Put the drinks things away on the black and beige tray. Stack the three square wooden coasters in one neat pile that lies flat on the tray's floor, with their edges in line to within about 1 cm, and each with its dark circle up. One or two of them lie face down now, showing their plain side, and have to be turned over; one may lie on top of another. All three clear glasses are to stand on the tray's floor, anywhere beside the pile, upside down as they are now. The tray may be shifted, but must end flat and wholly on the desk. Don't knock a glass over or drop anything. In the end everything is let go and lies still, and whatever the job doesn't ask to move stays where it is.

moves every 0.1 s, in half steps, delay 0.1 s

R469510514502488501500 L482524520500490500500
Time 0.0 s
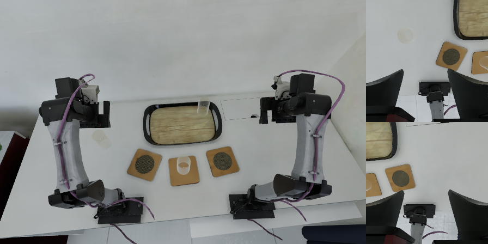C560 R593661346498586551600499505087 L417664340499588547600500503087

R436520528506478500500 L462548539500482500500
R386532539510462501500 L435586555501468498500
R356538535512454501500 L413612559499458498500
R338538518514452504500 L404634546495452496500
R336536501514452504500 L404642532495450496500
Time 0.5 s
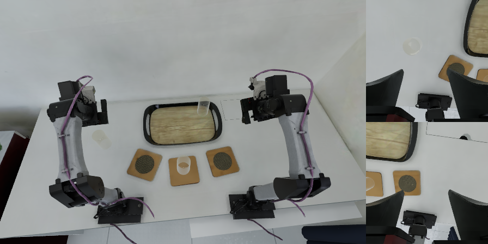C560 R569670354483583553595499532087 L405682353491587549598499521087

R337536481513454506500 L428632512495458496500
R341536467512456508500 L451620499497470497500
R346536448512456509500 L476582496499482498500
R349536436512456509500 L487554494498490499500
R357536417510458509500 L492522498500494500500
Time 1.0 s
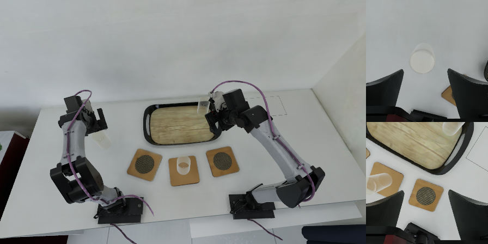C560 R534681348460577549577500564087 L396705354484588545593498538087

R364534407509458511500 L492508500
R376536394507458512500 L491502502
R384534385507458512500 L491500502
R406538387505464512500 L491500502
R423542394505468512500 L492502500
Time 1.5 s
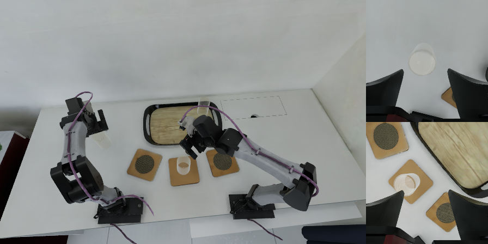C560 R506692325440572535552501586087 L395706354484588545592498539087

R460550433502482507500 L494502500
R484554469503494505500
R500532494
R501510496
R495490496
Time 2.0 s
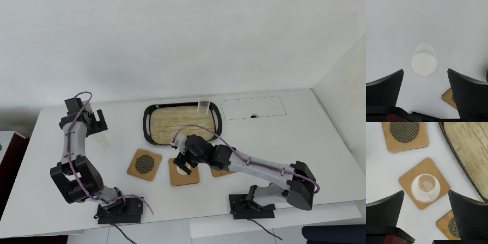C560 R502703317437571531545502589087 L395706354483588544592498540087

R493486496
R495488496
R493488496
R497488497
R497492497
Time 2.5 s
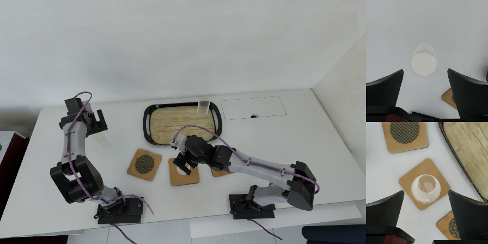C560 R501702317436570531545501589087 L395706354483588544592498540087

R498494499
hold
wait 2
R499530502
R499562502
R506588500
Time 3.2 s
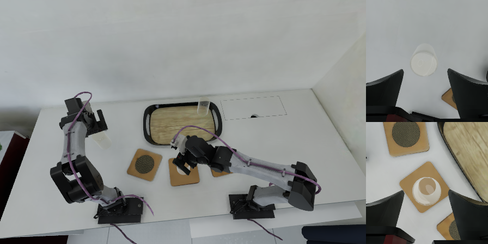C560 R500703318433567533545501589087 L395706354483588544592498540087

R511600499496500493500
R511588497494500490500
R514572495494500490500
R509544498496500493500
R506528500
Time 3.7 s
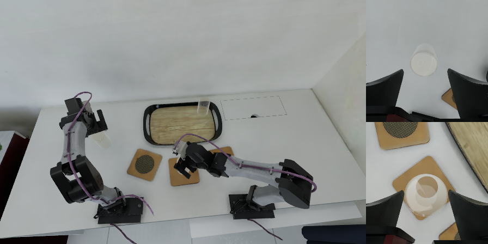C560 R501717317434568533545501589087 L395706354483588544592498540087

R504522501
R504522499
R504522499
R506522500
R504518501497500495482
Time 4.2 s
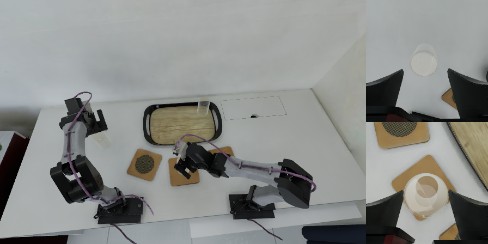C560 R501717317434568533545501589087 L395706354483588544592498540087

R504516501497500495482
R504484501497500495471
R504454501499500498481
R479428523500502500484
R448404548502504507484
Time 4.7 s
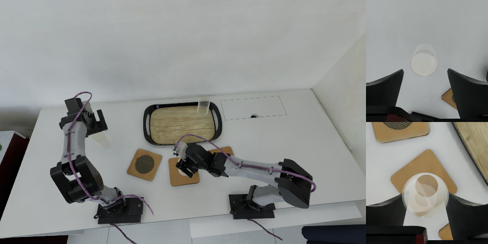C560 R504717315439574530545501589066 L395706354483588544592498540087

R401392595507508512484
R381400625505512512490
R383426648504516507490
R389442656504518507490
R398458663504518507490
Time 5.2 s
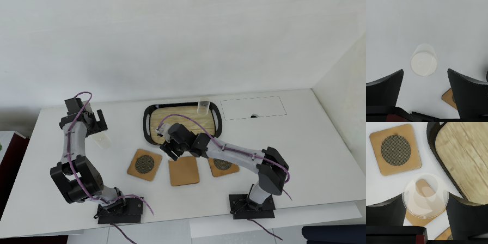C560 R483704337441573535552501585066 L395706354483588544592498540087

R406468669506518508490
R429490653506516508490
R449508633504514507490
R475528584503510505490
R487540548504504507490
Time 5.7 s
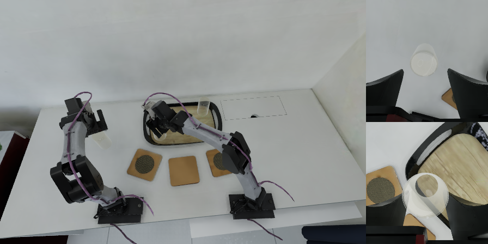C560 R468709363445572541561501580066 L395706354483588544592498540087

R493518525504502507490
R503508513
R505500512
R503496511
R503498511
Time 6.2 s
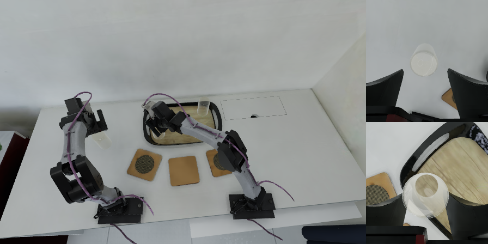C560 R467711365443570543561501579066 L395706354483588544592498540087

R503498511
R503498511
R504498509
R501498504
hold
hold
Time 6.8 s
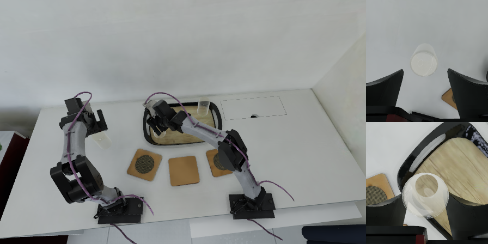C560 R468711367443570544562501579066 L395706354483588544592498540087

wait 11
R501514498 L496526501500498500500
R505528497 L491554502
R510538494 L493580496
R513538489497500495490 L498590491494498498500
R508520494 L503572490
R507512496 L505552491
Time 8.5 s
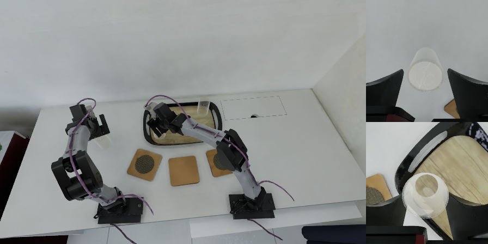C560 R468716367442569544562501579066 L393721355482588544591498541087

R507506496 L504526495
R507504496 L501512496
R505488495499500498514 L501506498
R505474497499500498509 L501504498
R505432497501500498519
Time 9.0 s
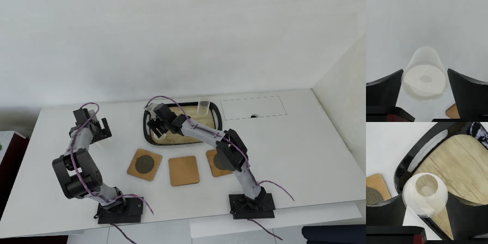C560 R469717366444571543562501579077 L394724354482588544591498541087

R499388502502500501511
R494366507505500505507 L500498500500500500487
R494366509507500506500 L499498502500500500487
R524432471494524498500 L499476502500500500473
R552494439481550493500 L499454502500500500480
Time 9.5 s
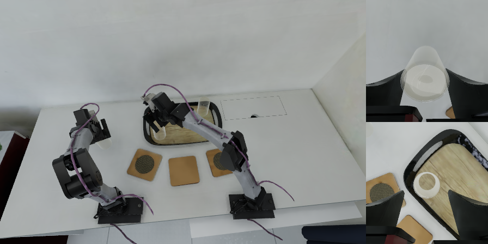C560 R469694366443569544563502578086 L394725353483589543591498541066

R593556409475578485500 L504428522504502501484
R611566389479594486500 L506404545509506505485
R617572399494596492500 L530396603515520506485
R617576422507594498500 L561404643517532507490
R605594448513578497500 L594426656514540504490
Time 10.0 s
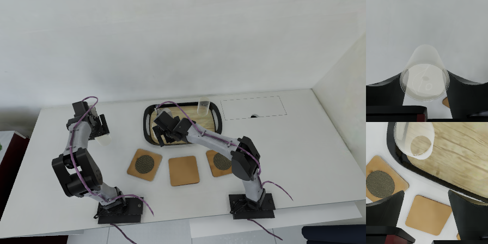C560 R488712346474581553592503540086 L399714361486590542594499533066

R593610463513562497500 L612440645508540500490
R563596480511540497500 L625444634508538500490
R545574487507524496500 L633444629512538501490
R523536498509514496500 L647448615513538499490
R522524496506508493500 L655452602513538499490
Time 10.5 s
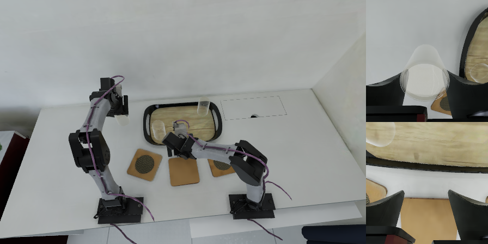C560 R497729342487578561599504516086 L425709386499590543600499505066

R521520493503504490500 L664460582511538497490
R521518491503502490500 L669466571511538497490
R521516491503502488500 L671472551509536496490
R521516491501502488500 L671474540509536496490
R521516491501502488500 L624498525509526496490
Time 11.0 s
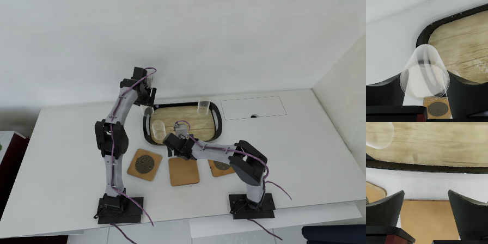C560 R497730342487577562599504515086 L459709397510591541598499478066

R519514491501502490500 L578522519511516497490
R514512494500502492500 L530524510507506496490
R509508496 L502526499
R504506499
L501486504507500498490
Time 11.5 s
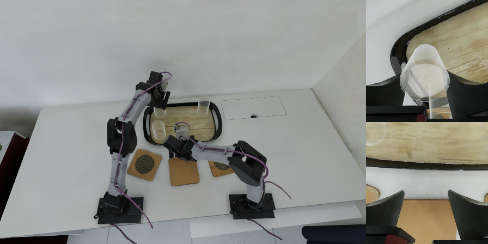C560 R499731341491577563599500514086 L470718398514590542596498471066

L503478505507500498490
L501474502507500498490
L501470504507500498490
L501470504507500498490
L501468504507500498490
L501470504507500498490
L501470504507500498490
L501470504507500498490
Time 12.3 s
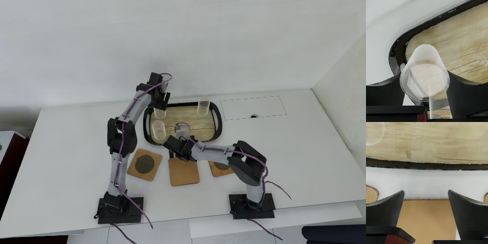C560 R500731341491577563599500514086 L470718399514590542596498471066

L501474504
L501484502
L501494502
hold
hold
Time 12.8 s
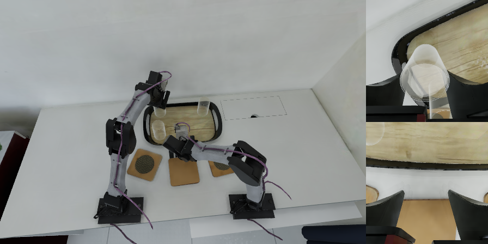C560 R500731341491578563599500514086 L470715399515588544596498471066

hold
R499514498 L495520496
R499530496 L491540489
R498538493 L489554480
R496534493 L489558478491500502490
R496516484 L494548484491500502490
R499508475 L495540486493500502490
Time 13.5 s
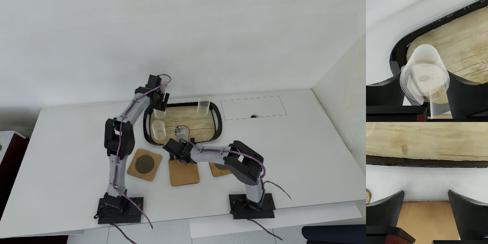C560 R500737340492577563599500513086 L469721399515587547596498472066

R503508451500492500500 L497532489493502502490
R505510429498486501500 L495528486493502502490
R507508405494478498500 L495526486493500502506
R509510392494474498500 L495526486493500502500
R512508387492472498500 L495498486493500502515
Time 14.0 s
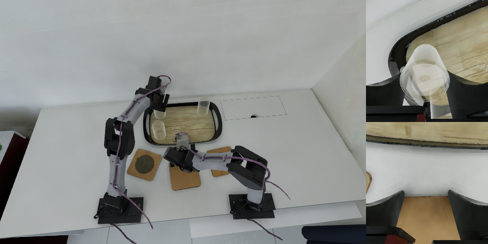C560 R500737328487575565598500520086 L469722399515587547596498472066

R516510386492472498500 L497470489493502502515
R520508389492472498500 L498432493496502501516
R522508388492472498500 L502396509504500499507
R526510389492472498500 L500396506504498499500
R530508390492472498500 L498410501500494500500
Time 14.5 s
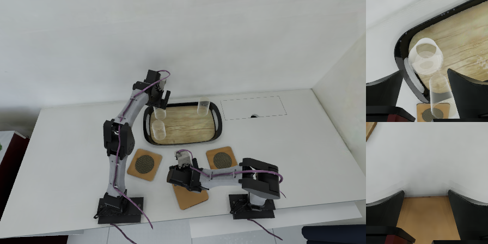C560 R503736307476574562593500537086 L468705397515588545596498472086

R534508399492474498500 L471450453487456501500
R536508406492476498500 L447492413477418500500
R534508422492484498500 L420530366470388504500
R533508432492490498500 L408524352479372507500
R531508448492494498500 L400530350492370512500
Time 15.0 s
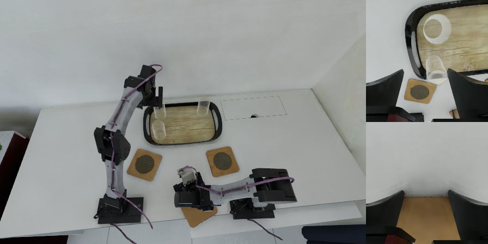C560 R508737290467575558587500549086 L458696378496593538599498516086

R528508458492496498500 L399542354502372517500
R522504471493498496500 L401572361509382521500
R516502479495498496500 L402592372512390524500
R504478501495498496500 L405610377516404525500
R493456517495496496500 L410618382519414528500
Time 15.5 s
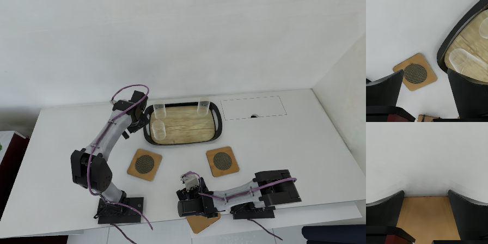C560 R512736286468576557587500549087 L440706349464589528564502577086

R486418492499486487500 L417626394517430528500
R471382463505476483500 L426632405516442525500
R463376407519456474500 L448618434507462521500
R466390364531438463500 L463600455500476516500
R487432349547428457494 L476566475496488514500
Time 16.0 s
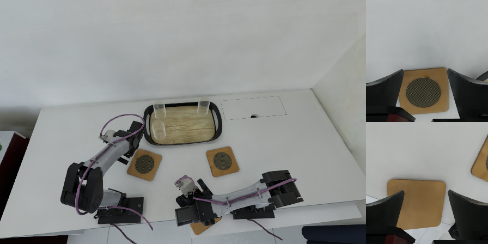C560 R516720274480578559568468566087 L429728336449582525535492594086

R495458351554426461494 L480550474488494513500
R503482360558428470493 L483536472486498513500
R504498364557428480500 L484530475486498513500
R514526379558432485495 L485528473484500512500
R522544390558434487500 L484528475484500512500
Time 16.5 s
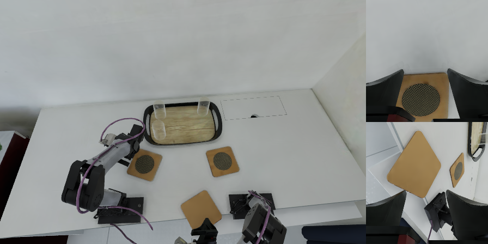C560 R524721244467557576509422562077 L428731336447581525532491594086

R525568430558446485500 L484528475484500512500
R525584461556458484500 L487522478487500509500
R505568504538476490500 L491510487492500506500
R487548525519488497500 L496504493
R479518525503494503500 L499502496
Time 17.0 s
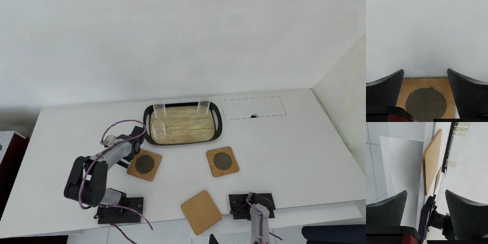C560 R531737238451533581483406529075 L426734333444580521532498595086

R479506523
R481502516
R485498508
R487496503
R487496503
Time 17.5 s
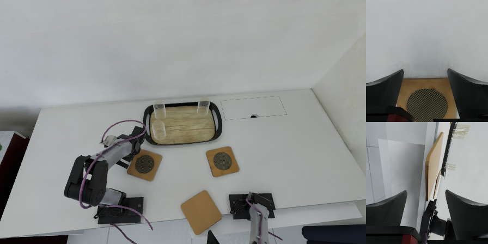C560 R530739240450531581483405526075 L426734333443580520532499595086

R487498501
R489498501
R491496502
R494496500
R496496499
